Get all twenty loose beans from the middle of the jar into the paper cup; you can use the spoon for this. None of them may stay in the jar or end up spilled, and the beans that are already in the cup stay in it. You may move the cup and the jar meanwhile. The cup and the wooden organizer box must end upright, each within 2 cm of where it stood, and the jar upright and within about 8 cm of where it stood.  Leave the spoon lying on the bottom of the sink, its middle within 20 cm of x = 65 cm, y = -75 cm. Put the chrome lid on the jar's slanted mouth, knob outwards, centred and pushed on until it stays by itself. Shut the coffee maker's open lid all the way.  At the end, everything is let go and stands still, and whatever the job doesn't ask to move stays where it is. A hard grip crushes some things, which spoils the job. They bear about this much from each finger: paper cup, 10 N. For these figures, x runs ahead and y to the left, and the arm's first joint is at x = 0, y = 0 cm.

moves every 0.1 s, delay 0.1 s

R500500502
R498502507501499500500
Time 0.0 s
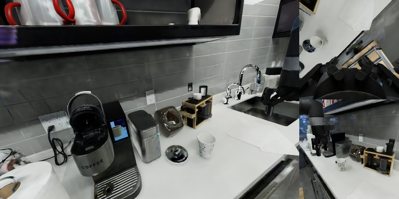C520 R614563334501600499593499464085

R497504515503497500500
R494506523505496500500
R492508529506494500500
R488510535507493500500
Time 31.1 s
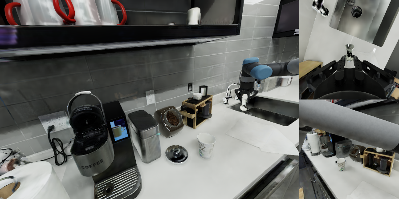C520 R672597443511599509569499428026

R611536512502527499490
R590532501501522499490
R576527497501518499490
R576528496501517499490
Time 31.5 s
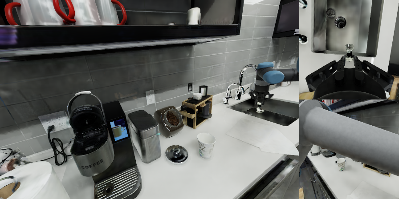C520 R713611447515599507541500409026

R534513497501507499490
R509504499
hold
hold
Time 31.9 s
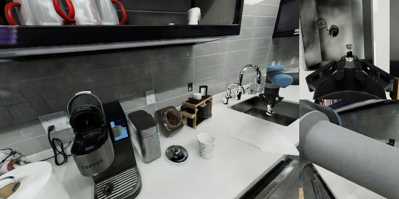C520 R722614446516599506535500406026

hold
R506510506
R518536518
R532569531
R539592534
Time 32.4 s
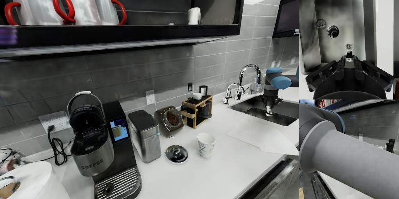C520 R727625452516598507535500406026

R535594529
R524570518
R511535508
R503510501
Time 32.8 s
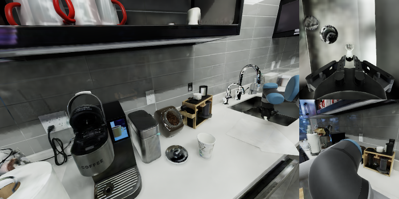C520 R737652460516598506535500406026

hold
hold
hold
R496504499
R493509498
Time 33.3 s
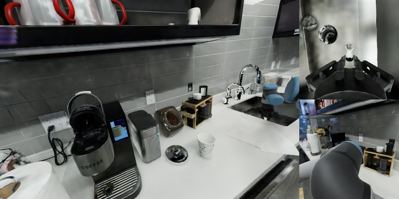C520 R736653459516598506535500406026

R490512497
R489511497
R488511497
R487513496
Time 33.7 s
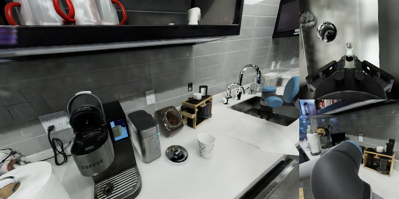C520 R733657458516598507535501406026

R488514495
R488514495
R488514495
R488513496
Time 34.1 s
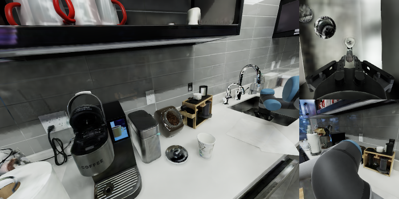C520 R729661457516598507535501406026

R489514496
R490514496
R490516496
R490518496
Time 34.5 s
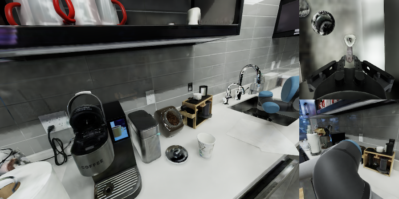C520 R726665456516598507535501406026

R491519496
R492520496
R494514497499500501534
R496509498499500501534
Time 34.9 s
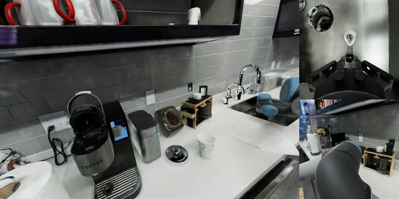C520 R725670455516598507535501406026

R497504498499500500534
R498504498499500500525
R498503499499500500512
hold
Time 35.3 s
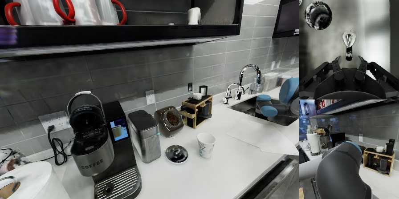C520 R724670455516599506535500406060

R498479498
R497457497
R495441495
R495439495
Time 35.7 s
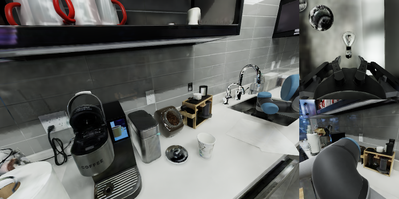C520 R723659454516599506535500406060

R492441490
R491441487501500499500
R487444481501500498500
R486444478
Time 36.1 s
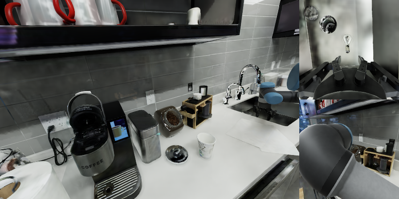C520 R719637448517598506535500406060

R484445476501500497500
R484445475501500497500
R484446474501500497500
R484446474501500498500
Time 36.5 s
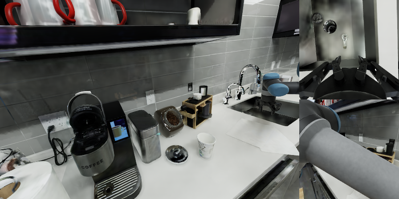C520 R715621440519598507535500406060

R484446474501500497500
R483446474501500497500
R489465483
R495483493
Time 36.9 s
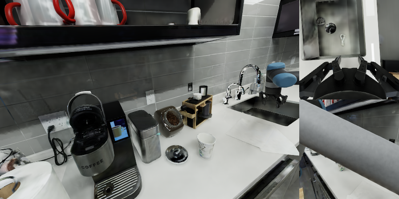C520 R709603431522597508535500406060

R500497499
R500498499
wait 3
R489498502
R460494506501500503500
R417488509502499505500
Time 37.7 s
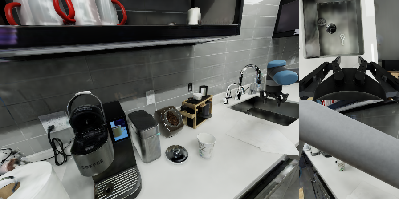C520 R705602431522597508535500406060

R375482506503499508500
R341479495503499510500
R390485493502500508500
R379484480501499509500
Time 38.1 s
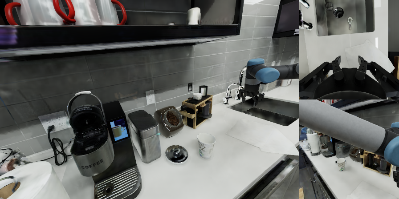C520 R655596430510599512535507407060

R357482462499499510500
R373484464499499508500
R378484450497500508500
R369484429496500509500
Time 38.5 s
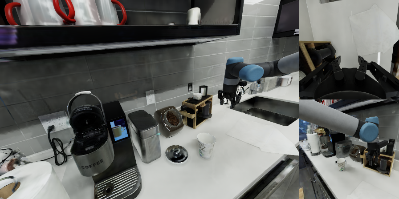C520 R617591418502599510535509407060

R386486437496500508500
R401487428496500507500
R404488415494500507500
R416490424495499506500
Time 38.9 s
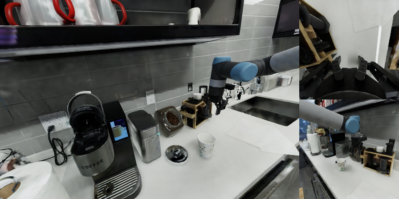C520 R573585388491600504535507406060

R436491429494499505500
R446493429494500504500
R440492417493500504500
R465495447496500502500
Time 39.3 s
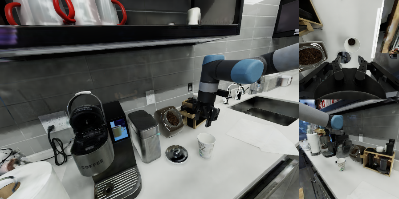C520 R551582360486599496535502406060

R485498476
R496500494
hold
hold
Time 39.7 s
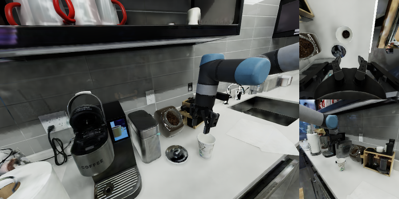C520 R547581354485599495535500406060

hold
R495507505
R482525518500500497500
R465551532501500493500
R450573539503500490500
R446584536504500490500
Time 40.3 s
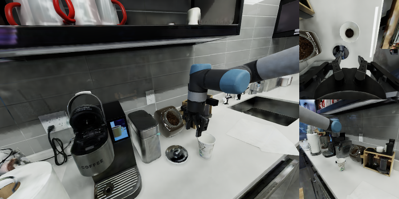C520 R534600365494600497535499406060

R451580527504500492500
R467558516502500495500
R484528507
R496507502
